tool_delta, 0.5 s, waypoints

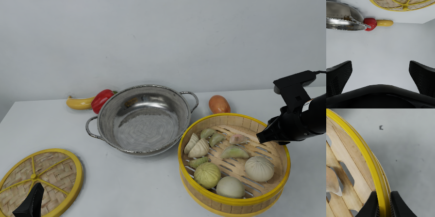R 209 404 321, -21 87 45, 93 3 37, 8. L -291 358 176, -3 20 98, -100 3 -4, 100. Camera 551, -5 70 72, 100 7 0

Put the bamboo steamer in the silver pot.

R517501487499506503492
